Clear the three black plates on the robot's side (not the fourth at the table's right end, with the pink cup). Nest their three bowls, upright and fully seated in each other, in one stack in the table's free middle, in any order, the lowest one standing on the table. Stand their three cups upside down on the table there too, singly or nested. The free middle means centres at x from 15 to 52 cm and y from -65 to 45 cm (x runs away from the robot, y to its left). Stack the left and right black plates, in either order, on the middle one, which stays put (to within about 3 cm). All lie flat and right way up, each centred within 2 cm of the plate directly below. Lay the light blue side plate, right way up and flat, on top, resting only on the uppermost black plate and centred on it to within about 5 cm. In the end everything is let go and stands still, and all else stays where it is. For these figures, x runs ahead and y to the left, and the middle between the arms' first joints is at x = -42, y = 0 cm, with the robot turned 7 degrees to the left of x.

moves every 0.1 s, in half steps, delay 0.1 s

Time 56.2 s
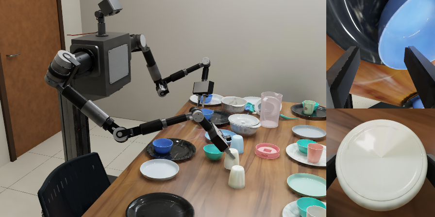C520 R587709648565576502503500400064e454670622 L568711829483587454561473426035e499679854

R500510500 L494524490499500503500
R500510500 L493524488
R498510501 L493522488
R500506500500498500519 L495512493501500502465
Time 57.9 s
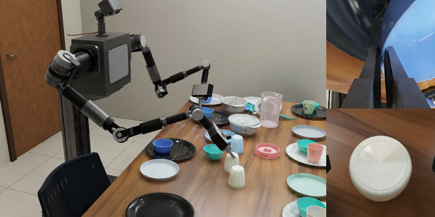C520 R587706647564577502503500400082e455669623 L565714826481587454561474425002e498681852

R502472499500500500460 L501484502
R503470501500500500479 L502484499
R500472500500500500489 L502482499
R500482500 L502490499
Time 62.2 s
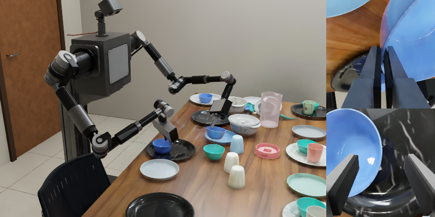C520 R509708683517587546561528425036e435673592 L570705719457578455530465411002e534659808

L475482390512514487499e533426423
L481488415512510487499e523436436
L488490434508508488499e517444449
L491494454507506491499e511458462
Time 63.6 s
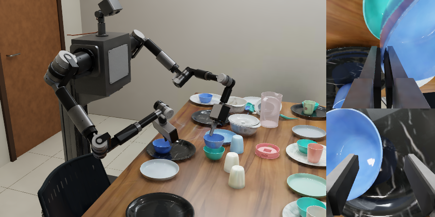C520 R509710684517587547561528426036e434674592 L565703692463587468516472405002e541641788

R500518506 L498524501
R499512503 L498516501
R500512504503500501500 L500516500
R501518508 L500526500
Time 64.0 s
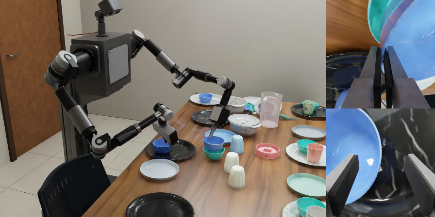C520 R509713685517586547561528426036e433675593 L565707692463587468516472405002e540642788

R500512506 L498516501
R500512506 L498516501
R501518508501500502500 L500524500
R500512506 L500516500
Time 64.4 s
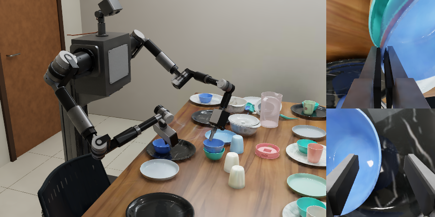C520 R510716686517586548561529426036e432676594 L565711692463587468516472405002e540643787

R503512507e493512515 L500516500
R504516509503500501500e491514516 L500524500
R499510509 L498516501
R499504503500500500464 L497504499500500500521
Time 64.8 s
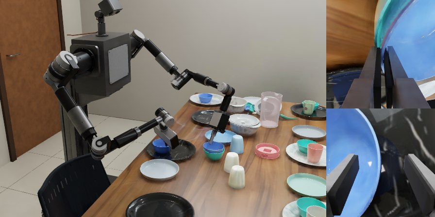C520 R510719688516586549561530426036e431678597 L565715692463587468516472405002e539643786

R500500500500500500464 L499500498500500500521
R500500500500500500491 L500500500500500500505
hold
hold
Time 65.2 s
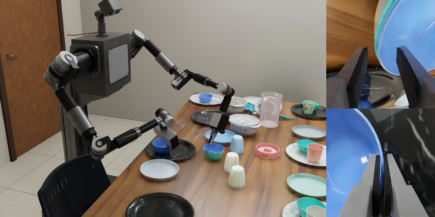C520 R510719688516586549560531426002e431678597 L565715692463587468516472405022e539644786

hold
R500490500 L506490504
R500482500 L509480507
R500480500 L510478509
R500478500 L512476508
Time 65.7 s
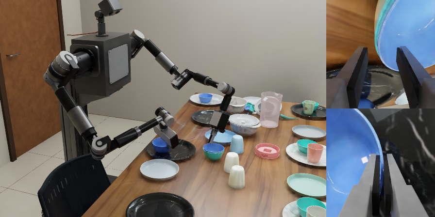C520 R510718688516586549561530427002e432678597 L565713692462587468515472405022e539643786

R502478499 L507474506
R502480499 L503472501
R501480502 L502472499500500500540
R501478502 L500472500500500500540
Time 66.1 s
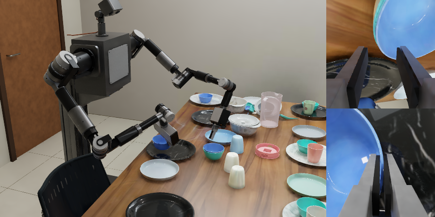C520 R510713688516586549561530427002e433676596 L566708693462587468515472405035e541641788

R500488500 L500484500500500500534
L502496499500500500520
hold
hold
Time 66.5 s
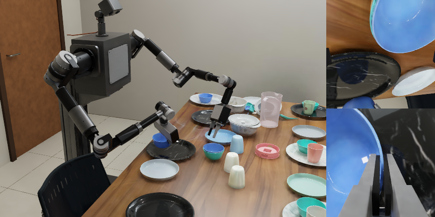C520 R510711688516586549561530427002e434676596 L567705693462587468515472405082e541640788

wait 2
L498498501e500506504
L495496498494500502500e497512508
L491492493488500507500e494520511
L488488492484500508500e488530513
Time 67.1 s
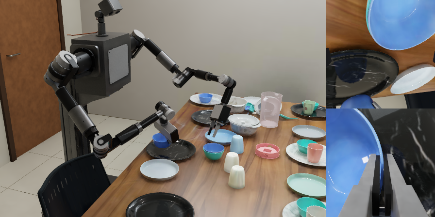C520 R510711688516586549561530427002e434676596 L566704692461585465516469406082e541642789

L488484492478498510500e483538517
L490480495475496512500e479546523
L496478501470496511500e473552525
L505474509466494513500e467556525
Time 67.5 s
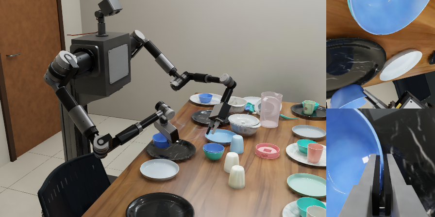C520 R510711688516586549561530427002e434676596 L564699691456575451520454413082e537650793

L514472520464490512500e462560529
L523472532462486508500e455566534
L534478549462482506500e449566534
L545484568463478503500e443566535
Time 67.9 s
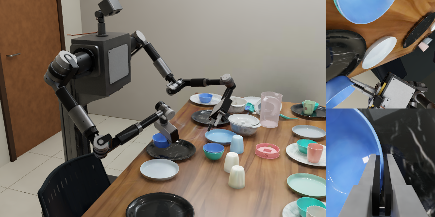C520 R510711688516586549561530427002e434676596 L568693696456555429530434431082e528663799

L552490591464474501500e437564537
L555498610467470498500e431562539
L555510633472466494500e425560539
L551518652475464490500e421554539
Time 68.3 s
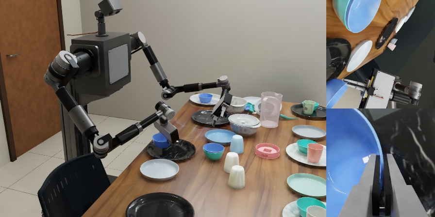C520 R510711688516586549561530427002e434676596 L579691716473534410539418458082e515677807

L543526668481460488500e419550540
L531532683487458488500e414546539
L518536692492458486500e417538536
L500538697500460483500e417532534
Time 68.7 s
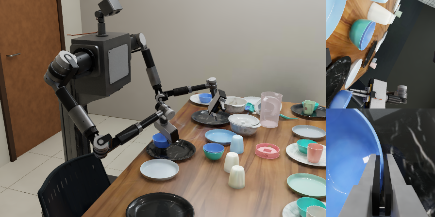C520 R510711688516586549561530427002e434676596 L587696753503522402539410481082e497687815

L486538700504460483500e418528533
L472534697509460484500e420522531
L461528688513464484500e423518527
L451522675517468487500e431512526
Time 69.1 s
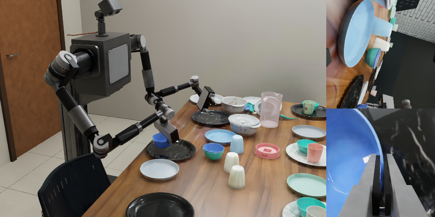C520 R510711688516586549561530427002e434676596 L584702794534523409530405488082e480692821

L445514660517470489500e435510520
L442510644519472488500e441506518
L444506622518478491500e448504516
L449502601517482494500e458502514
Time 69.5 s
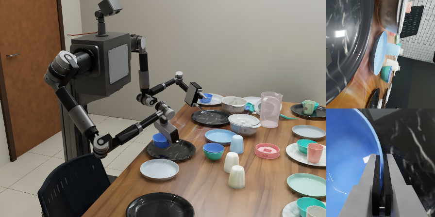C520 R510711688516586549561530427002e434676596 L572705827555529422525405481082e468694826

L458498580515486494500e466502511
L468498557511490496500e475500507
L481500533506494498500e484500504
L492500512e494500500
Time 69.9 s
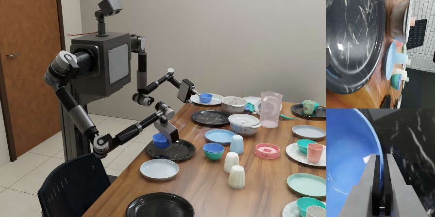C520 R510711688516586549561530427002e434676596 L565704842563534430523406475082e461695828

L497500503
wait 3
R526494494499506498499e507498506
R588476477497518493499e529494525
R654456454496530489499e556484547
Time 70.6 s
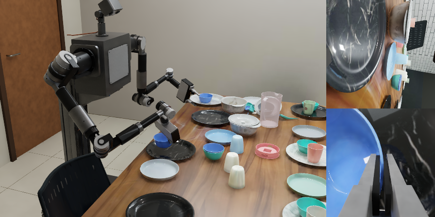C520 R515710686519586547558529424002e437675598 L564704843563534430523406475082e461695828

R690440438496538489499e575474568
R693434433498542494499e585464583
R669444438501544502499e584456590
R632460458500538506499e575452589
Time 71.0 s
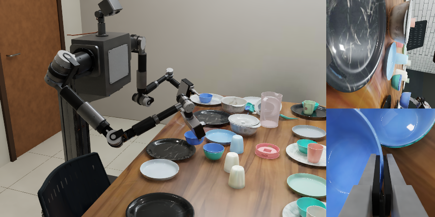C520 R554699671536586536534523409002e451670612 L564704843563534430523406475082e461695828

R588480479501526513499e562452579
R554490496502518512499e546460564
R528496506503510507499e526476539
R508498505e510490515
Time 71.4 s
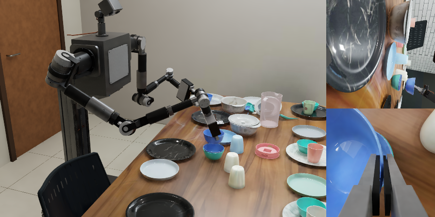C520 R571695666536589529514525404002e463661627 L564704843563534430523406475082e461695828

hold
hold
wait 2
R500508500 L499512498
R500514500 L500524496
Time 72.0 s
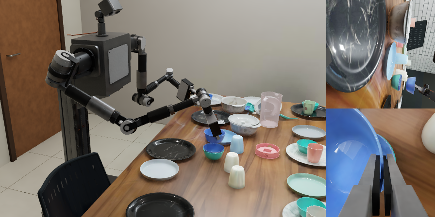C520 R572695666535589529513526404002e464660628 L564705843563534430522406474082e461695828

R500516500 L499528496
R500516500 L499528496
R498518501 L500526496
R498518501 L500526496
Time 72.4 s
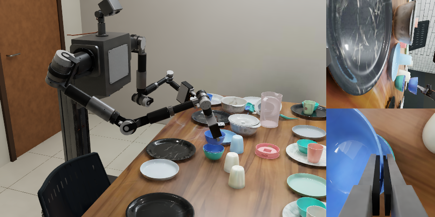C520 R572698667536589529513526404002e463661629 L564710842563534430522406474082e460695827

R499516498 L502526493
R499516498 L503526490
R500518500 L508520486
R500518500 L513516482
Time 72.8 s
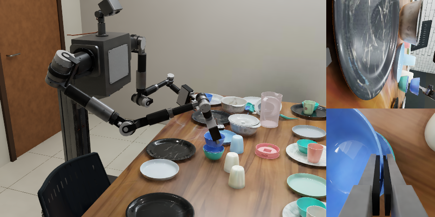C520 R572702667535589529513526404002e462662629 L565716841563534431523406474082e460695826

R500516500 L516510481
R498518501 L519504478
R498518501 L519500478
R500516500 L517500478
